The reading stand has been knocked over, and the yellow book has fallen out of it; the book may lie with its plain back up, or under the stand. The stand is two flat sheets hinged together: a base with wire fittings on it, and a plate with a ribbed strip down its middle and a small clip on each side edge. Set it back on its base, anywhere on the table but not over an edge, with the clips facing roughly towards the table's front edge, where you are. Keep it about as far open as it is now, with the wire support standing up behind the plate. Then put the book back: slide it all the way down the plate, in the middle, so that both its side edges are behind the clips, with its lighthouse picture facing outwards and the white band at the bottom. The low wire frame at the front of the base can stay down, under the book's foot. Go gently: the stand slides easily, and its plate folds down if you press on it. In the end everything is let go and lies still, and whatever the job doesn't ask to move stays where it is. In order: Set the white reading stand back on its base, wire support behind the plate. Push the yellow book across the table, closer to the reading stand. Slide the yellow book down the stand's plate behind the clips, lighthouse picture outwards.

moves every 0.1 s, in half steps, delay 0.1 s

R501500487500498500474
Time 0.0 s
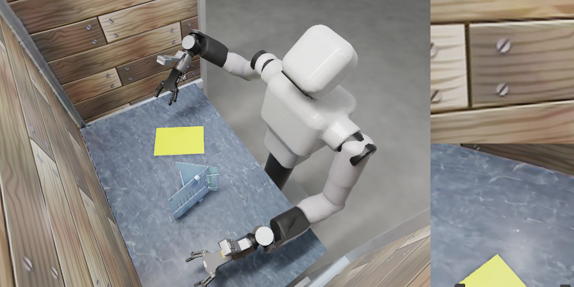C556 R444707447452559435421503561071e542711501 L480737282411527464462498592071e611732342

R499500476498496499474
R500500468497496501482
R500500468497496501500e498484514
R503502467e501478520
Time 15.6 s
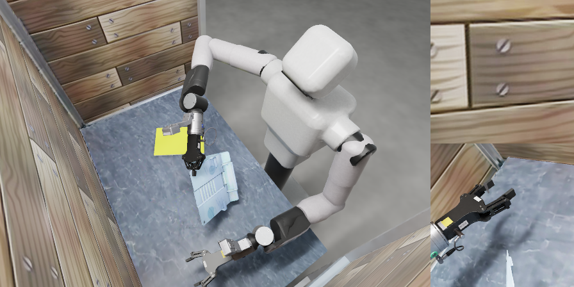C556 R482704354499544410421554528002e494672493 L480737282411527464462498592071e611732342

R518512525478494495499
R516514524481494494499
R512512518487496495499
R510512517486496497499
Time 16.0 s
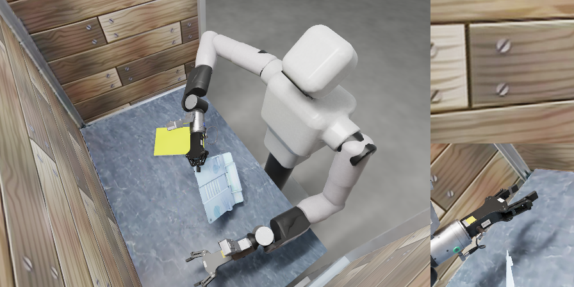C556 R486705358504531405421559516002e499672499 L480737282411527464462498592071e611732342

R512508518482494497499
R514514523481494494499
R510510517486496497499
R508514516486496497499
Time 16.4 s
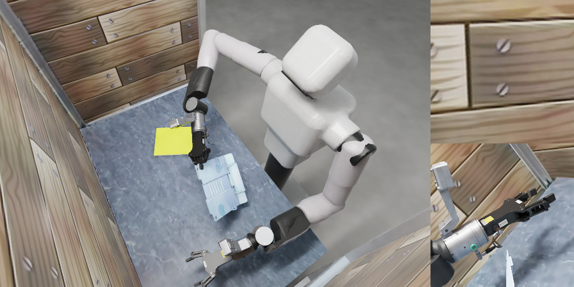C556 R488707362509519402422562505002e501672502 L480737282411527464462498592071e611732342

R510512517482494497499
R511520520483494495499
R512518518484494496499
R514518514484494496499e505524498
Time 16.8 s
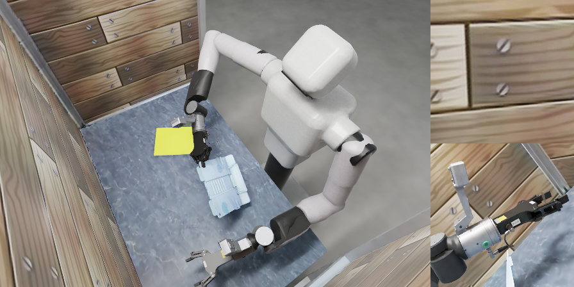C556 R490710366513508401423564495002e502673502 L480737282411527464462498592071e611732342

R512520513484494496499e503528497
R512520513484496496499
R512520513484496496499
R511514509486496497499
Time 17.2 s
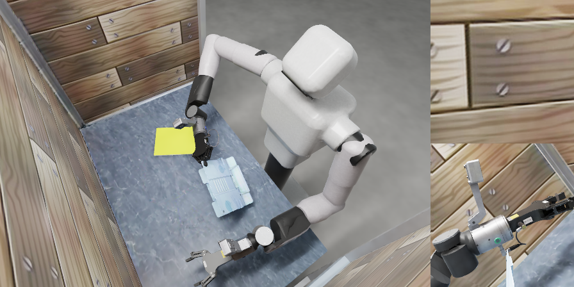C556 R492714369516497401424564486002e503677501 L480737282411527464462498592071e611732342

R511516509488496497499
R513516512484494498499
R514520514484494496499
R514522514484494496499
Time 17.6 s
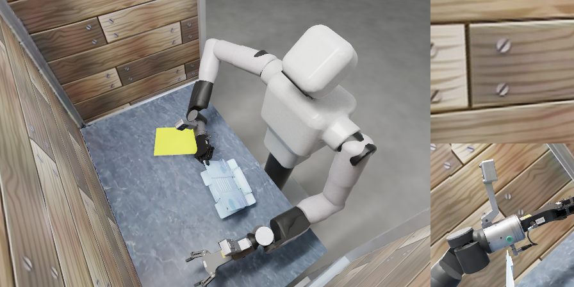C556 R494717372519487403426563477002e502681499 L480737282411527464462498592071e611732342

R509516510486496497499
R508516507489496495499
R508514507488496497499
R508514507488496497499
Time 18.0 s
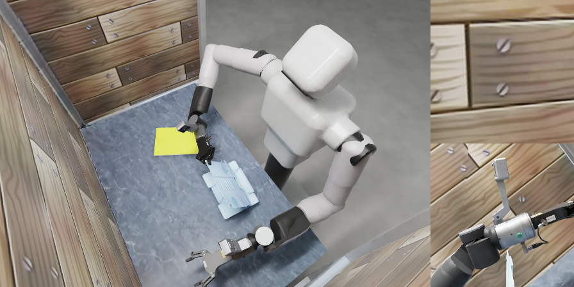C556 R496721375522479405428562469002e502686497 L480737282411527464462498592071e611732342

R507514505491498496499
R507512505491498496499
R509510506490496498499
R507508503492498499499
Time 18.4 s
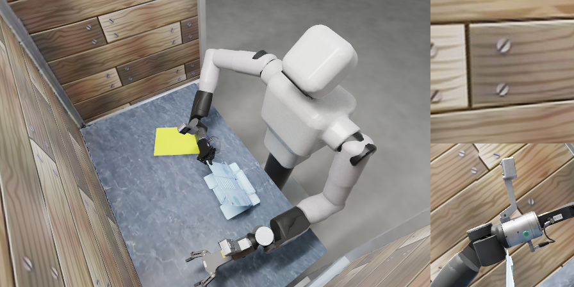C556 R497725376524473407429561464002e502690495 L480737282411527464462498592071e611732342

R506506502493498497499
R506504502493498497499
R503506499
R501504498
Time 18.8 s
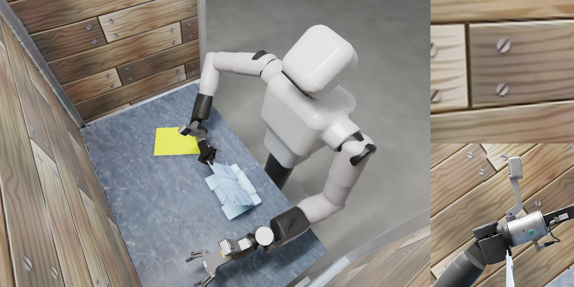C556 R497727377525469408430560461002e502693493 L480737282411527464462498592071e611732342

R501504498
R503504497
R503504497
R503502497e509514499
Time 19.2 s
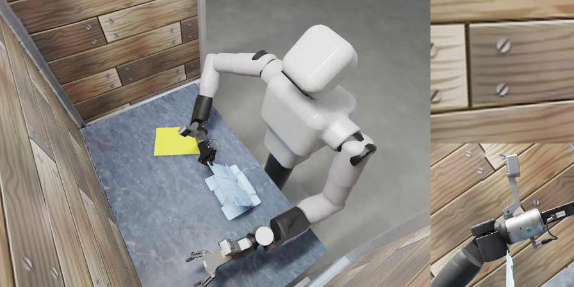C556 R497729377524469408430560461002e503695492 L480737282411527464462498592071e611732342

R503504499e509514499
hold
R502500496
R502500496
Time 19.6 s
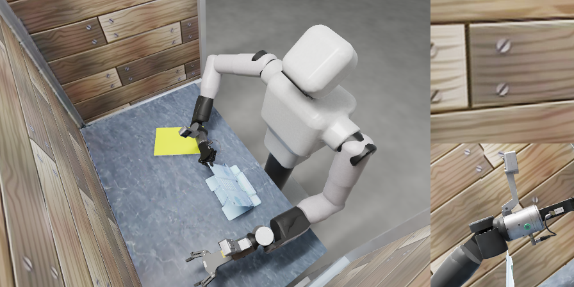C556 R498730378524469408430560461002e504696492 L480737282411527464462498592071e611732342

R502502496
R502502496
hold
R503496497
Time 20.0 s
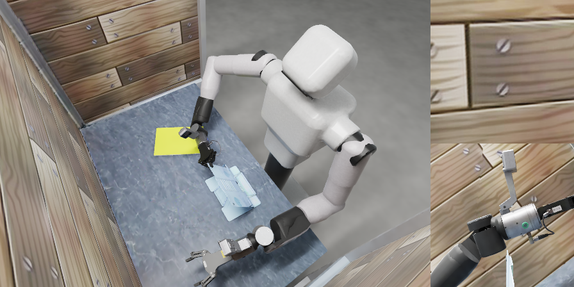C556 R497732377524469408430560461002e504697491 L480737282411527464462498592071e611732342

R503494499
R503494499
R501496498
R501496498
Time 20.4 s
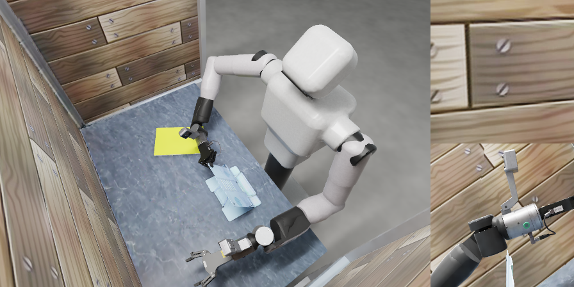C556 R498731377525468408430560461002e504697491 L480737282411527464462498592071e611732342

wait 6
R500502500500500500540
R500504500500500500540
R493504508502500501534
R484502517502500501513
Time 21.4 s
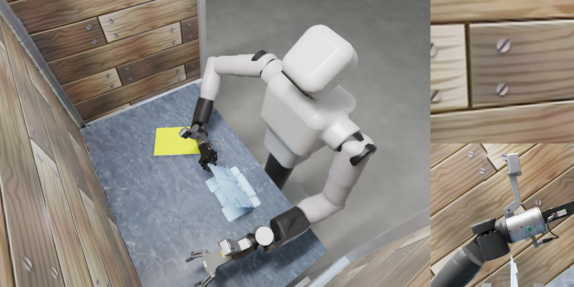C556 R498730377525467409431560460036e504698491 L480737282411527464462498592071e611732342

R475500524
R475500524
R476498523
R476498523
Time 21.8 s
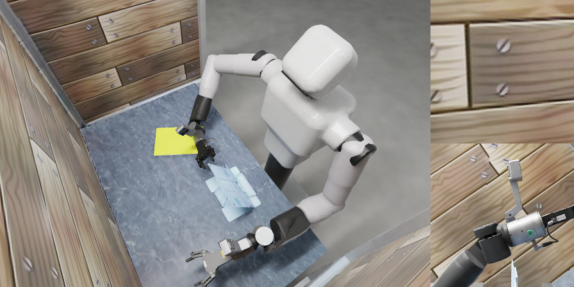C556 R494729381525467409431559459043e504696492 L480737282411527464462498592071e611732342

R476496523
R476496523
R477496519e510496513
R475506518507502503500e510494513
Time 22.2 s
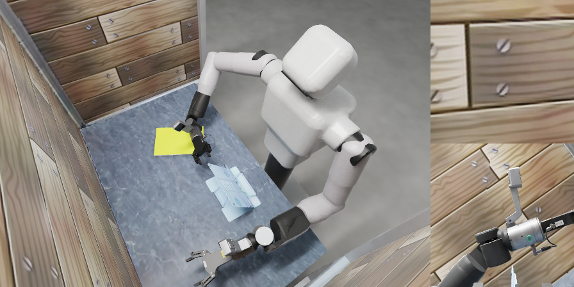C556 R490726384525467409431559459043e504693494 L480737282411527464462498592071e611732342

R473514519512502507500
R471518518514502508500
R469514518511504509500
R471514518511504509500
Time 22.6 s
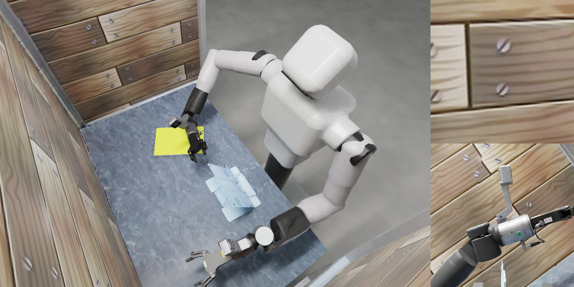C556 R486727387526472407428558462043e504692496 L480737282411527464462498592071e611732342

R469516518514504508500
R474514515512502507500
R474512515510502506500
R472514517510502506500
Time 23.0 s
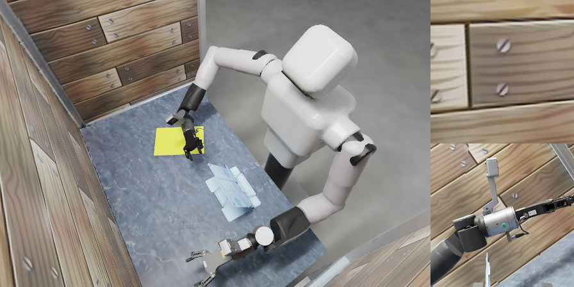C556 R481728389526479406425557467043e504689497 L480737282411527464462498592071e611732342

R469514518511504509500
R470514520513504510500
R470514520513504510500
R468514520511502509500e506496507
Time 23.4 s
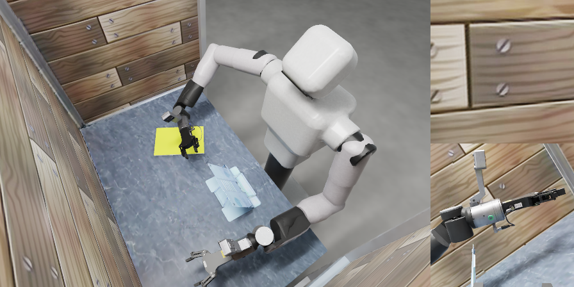C556 R476729392525486404421555471043e503687498 L480737282411527464462498592071e611732342

R472512517510502506500e507500505
R474514517510504506500
R475518518510504506500
R470516520512504507500
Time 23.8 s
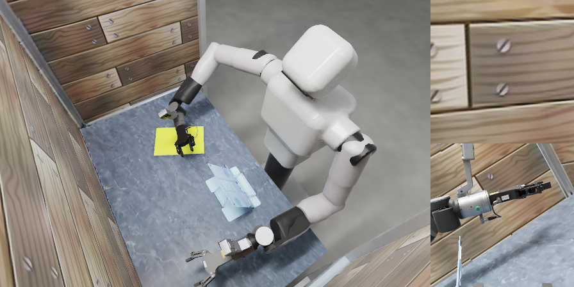C556 R472730395525493403418552475043e504686499 L480737282411527464462498592071e611732342

R470514520512502507500
R468514521511504509500
R468514521511504509500
R473512519511504509500
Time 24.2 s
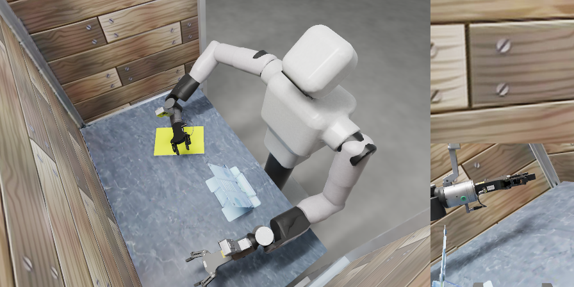C556 R467732398524500403415549479043e503684499 L480737282411527464462498592071e611732342

R473512519510504508500
R472514521510502506500
R469516522512502507500
R468512521511504509500
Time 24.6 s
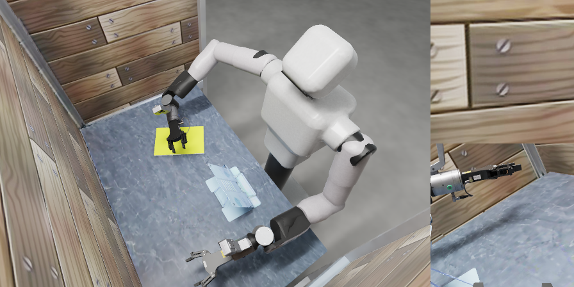C556 R462733400523507403413546483043e503683499 L480737282411527464462498592071e611732342

R469512522511504509500
R469514524511504509500
R472514521510504508500
R472514521510504508500
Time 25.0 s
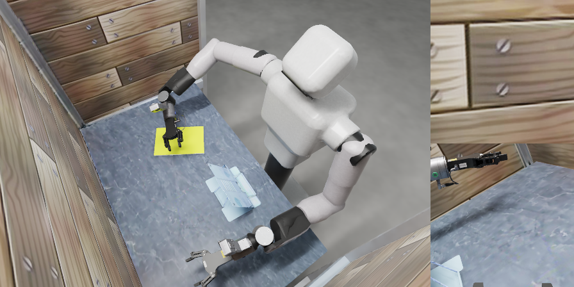C556 R457734403521513403410541486043e502682499 L480737282411527464462498592071e611732342

R471516523511504509500
R469514524511504509500
R469514524511504509500
R469514524511504509500
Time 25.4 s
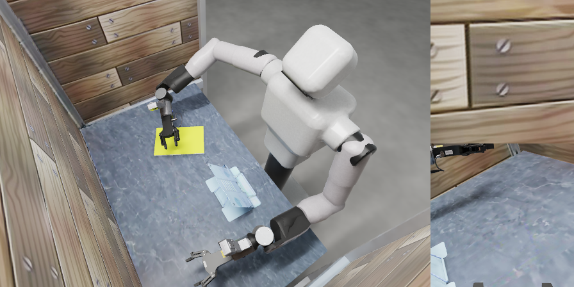C556 R453736406519520404408537489043e502681499 L480737282411527464462498592071e611732342

R469514524510506508500
R471514523510506508500
R473516524510504508500
R471516525510504508500
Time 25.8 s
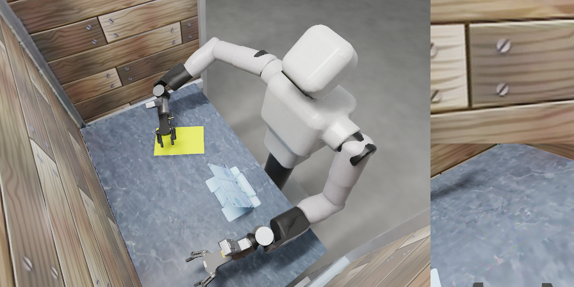C556 R448738410516526405406532493043e502681499 L480737282411527464462498592071e611732342

R471518523510504508500
R474516522510504508500
R474516522511504509500
R473518524511504509500
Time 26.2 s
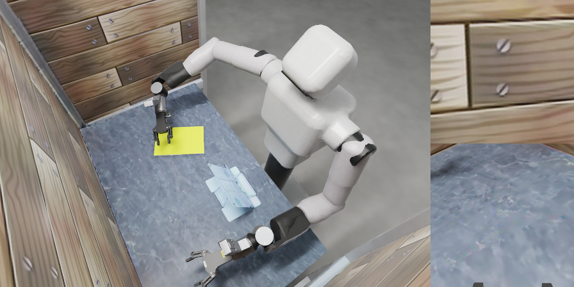C556 R443740413513533406404526496043e501681499 L480737282411527464462498592071e611732342

R476516523510504508500
R475518524510504508500
R475520524510504508500
R475522524510504508500
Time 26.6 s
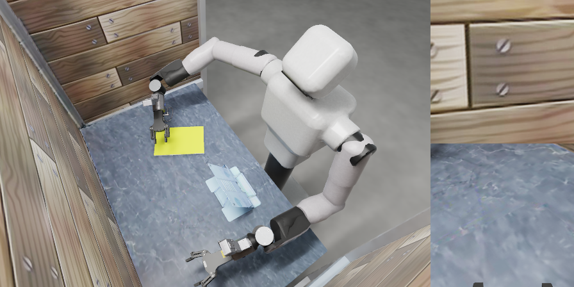C556 R439741416509537408402521498043e501680498 L480737282411527464462498592071e611732342

R476522523510504506500
R476522523510504506500
R476522523510506508500
R478522521510504508500
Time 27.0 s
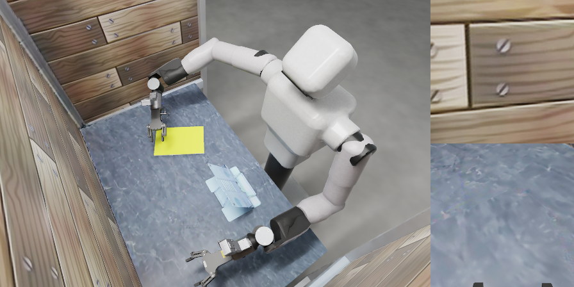C556 R434744420505543410401515501043e500680498 L480737282411527464462498592071e611732342

R481522525510504506500
R479522524510504508500
R479524524510504508500
R477524525510504508500
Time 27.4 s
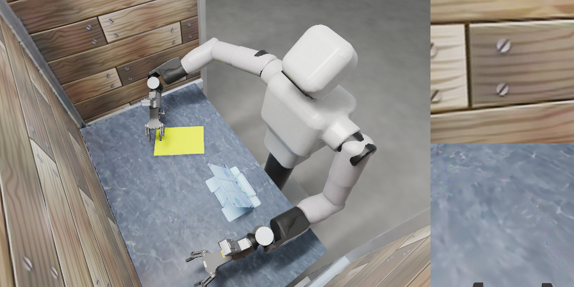C556 R431747423501547412401509504043e500680497 L480737282411527464462498592071e611732342

R477524525510504508500
R479524524510506508500
R482524523510504506500
R484524524510504506500
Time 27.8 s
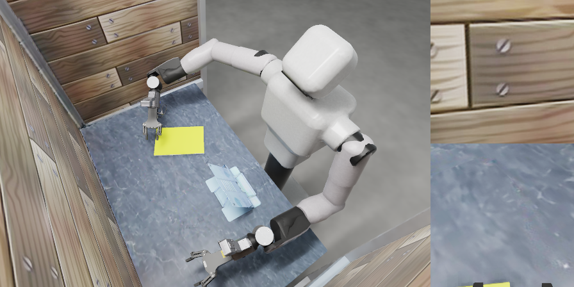C556 R427750426496551414400503506043e499681497 L480737282411527464462498592071e611732342

R479524524510504508500
R481526525510504508500
R481526527510504508500
R481526525510504508500
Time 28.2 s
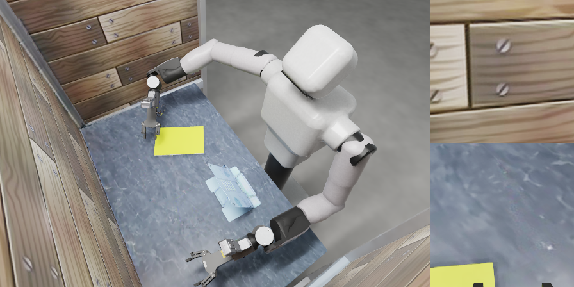C556 R423753430492555417400497508043e499681496 L480737282411527464462498592071e611732342

R482524523508504507500
R485522522509504506500
R490520520507504503500
R491518518507504505500
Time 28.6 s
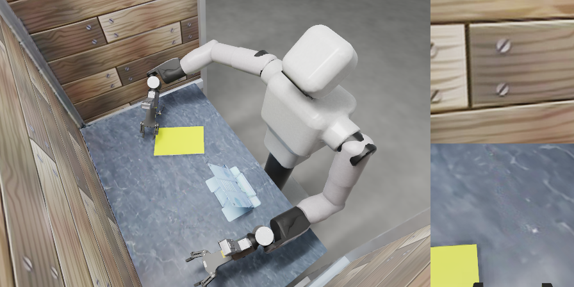C556 R420756432487558420401492509043e499682496 L480737282411527464462498592071e611732342

R489520517507504505500
R492520519507502503500
R490520520507502503500
R489516517505502504500
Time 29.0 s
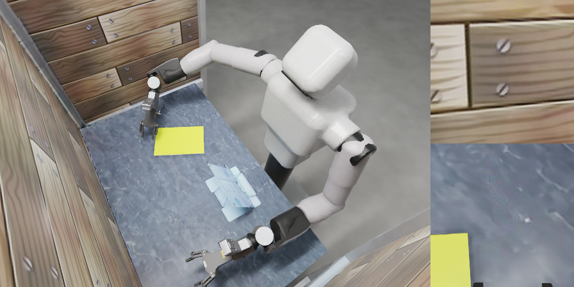C556 R418758434485560422401488510043e499682496 L480737282411527464462498592071e611732342

R491516516505504504500
R494516515506504502500
R496516516506502502500
R492516519506502502500
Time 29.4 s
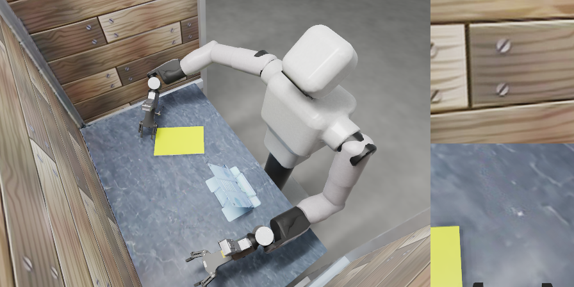C556 R417760435482561423402485511043e499682495 L480737282411527464462498592071e611732342

R493516517506502502500
R495514513506502502500
R495512513506502502500
R497512514
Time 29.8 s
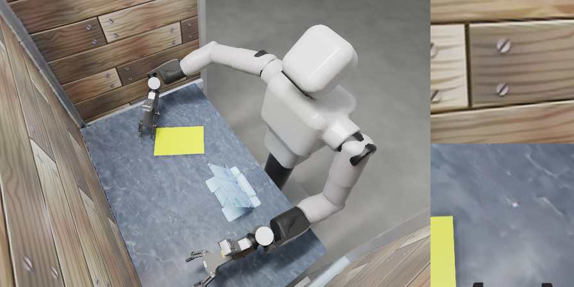C556 R415761437481562424402483512043e498683495 L480737282411527464462498592071e611732342

R495512513506502502500
R495514513506502502500
R495512513
R494514515504502502500
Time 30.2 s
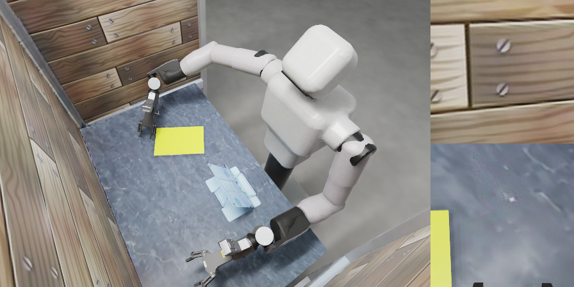C556 R414762438479563425402482512043e498683495 L480737282411527464462498592071e611732342

R495514513506502502500
R497512512
R500510511
R500508511
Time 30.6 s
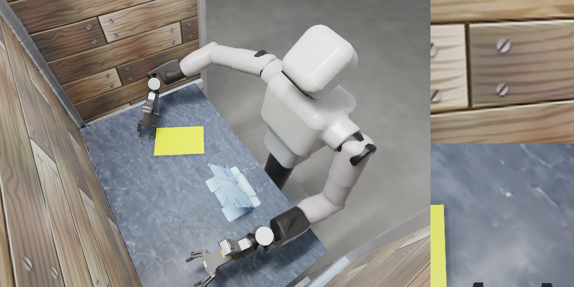C556 R414763438478563426403481512043e498683494 L480737282411527464462498592071e611732342

R500508511
R500508511
R500508511
R499506508
R500504504
R500502504
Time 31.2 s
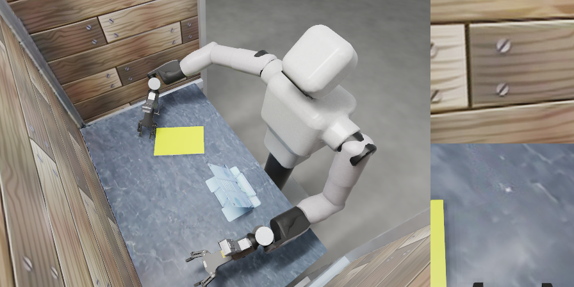C556 R414763439478564426403480512043e498683494 L480737282411527464462498592071e611732342

hold
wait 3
R500504500
R500508500
R503510499
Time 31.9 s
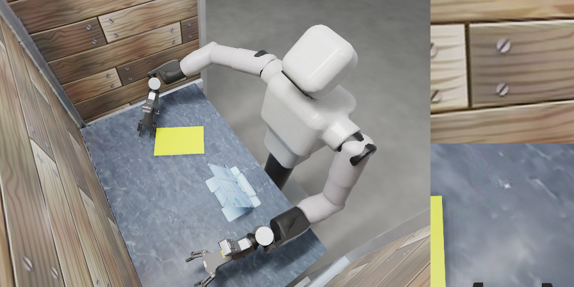C556 R413764440478564427403480512043e498683494 L480737282411527464462498592071e611732342

R504510495
R502506496
R500506496
R502508496
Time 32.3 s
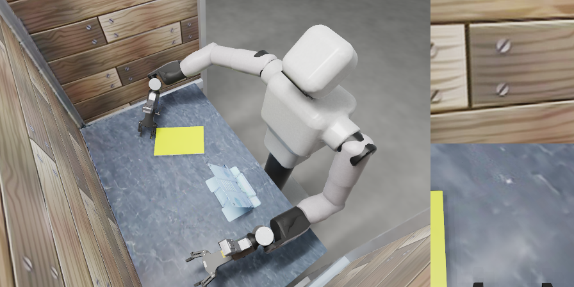C556 R414765440478565427403480512043e498684494 L480737282411527464462498592071e611732342

R502510494
R502510496
R502506496
R502508494
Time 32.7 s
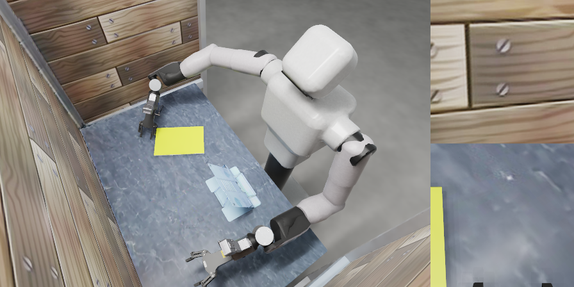C556 R414767441478565427403480512043e498685493 L480737282411527464462498592071e611732342

R502508494
R502510494
R502510496
R500500500
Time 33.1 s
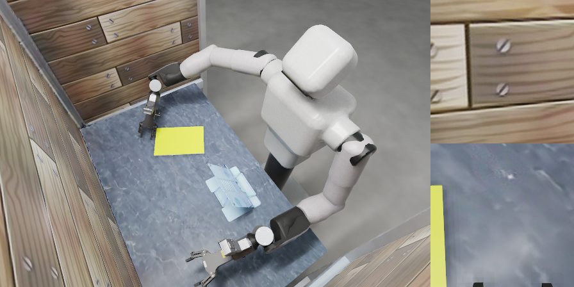C556 R413767440477564427403480512043e498686492 L480737282411527464462498592071e611732342

hold
hold
hold
R513500501
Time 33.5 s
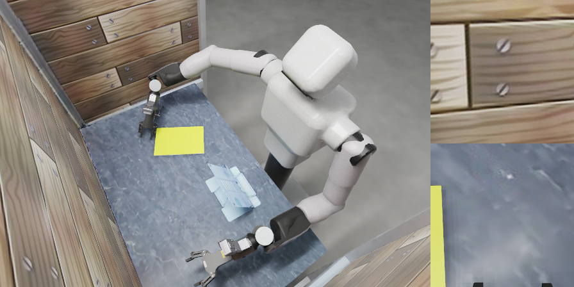C556 R413767440478564427403480512043e498685493 L480737282411527464462498592071e611732342

R523498501
R526498504
R529500503499502502500
R531500504
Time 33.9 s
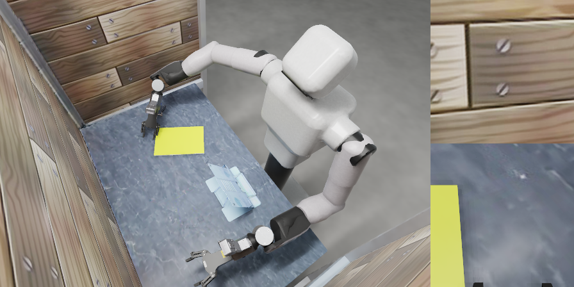C556 R417767441477564427403480512043e500683496 L480737282411527464462498592071e611732342

R535502505
R535504505501502498500
R533504503
R529502503499502497500
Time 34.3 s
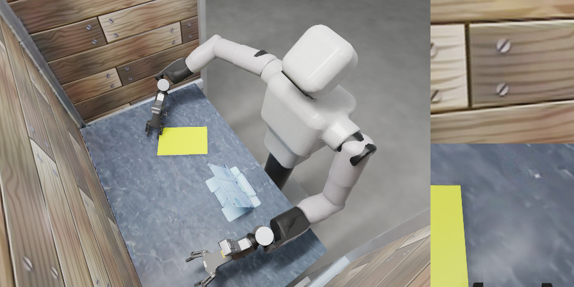C556 R423767441476564427403479514043e503679501 L480737282411527464462498592071e611732342

R529502503
R531502504500504500500
R533504503
R535504504
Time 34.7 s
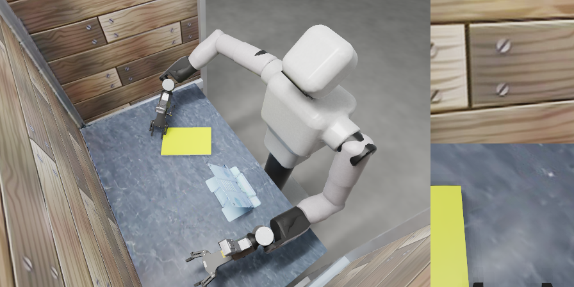C556 R428767442474564428404479516043e506675505 L480737282411527464462498592071e611732342

R535504505499502497500
R528502505
R529504503500502500500
R530502501
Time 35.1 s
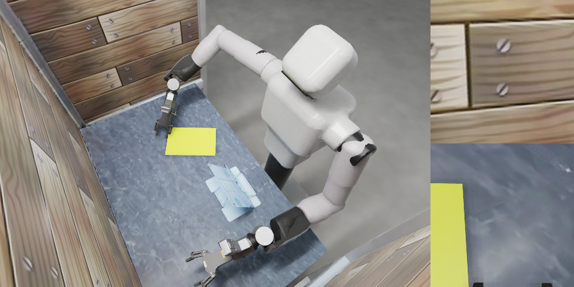C556 R433767443473564428404480517043e508671507 L480737282411527464462498592071e611732342

R535502504501502498500
R535502505
R533502505501504498500
R527504502
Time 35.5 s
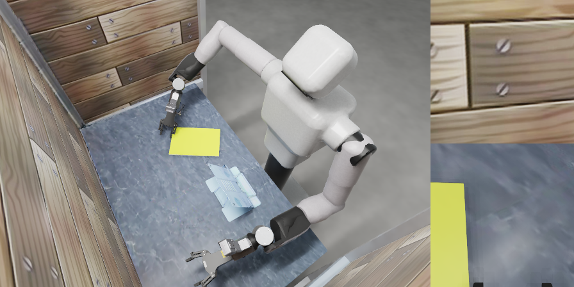C556 R439767444472564428404479519043e510667509 L480737282411527464462498592071e611732342

R529504503
R531502504498502499500
R535502504
R535504504501504498500
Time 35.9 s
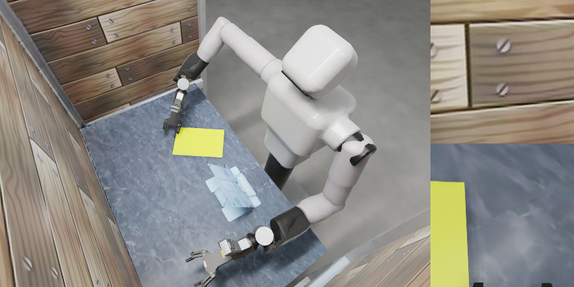C556 R445767444471564429404479521043e511663510 L480737282411527464462498592071e611732342

R535504504
R529502503
R529502503500502500500
R529502503
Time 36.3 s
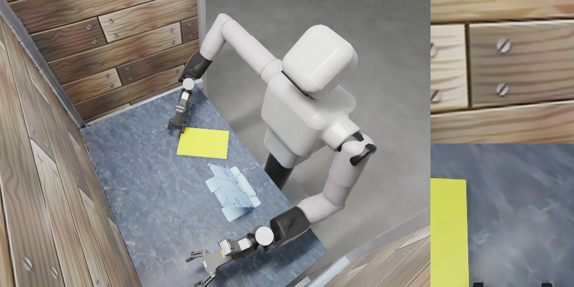C556 R450767445469564430405479523043e513660511 L480737282411527464462498592071e611732342

R535502504499502497500
R535502505
R533502505501504498500
R527502502
